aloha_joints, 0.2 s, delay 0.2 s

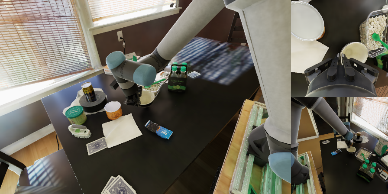R joints -180 -59 109 -140 -107 0, 570 61 71, -1 -29 -96, 0 -96 29, 8. Camera 162 471 555, 51 -60 -62, -79 -60 -7
[-3.144, -1.027, 1.901, -2.437, -1.862, -0.002, 0.09]

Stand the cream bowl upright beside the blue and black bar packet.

[-3.145, -1.076, 1.887, -2.382, -1.854, -0.005, 0.00]
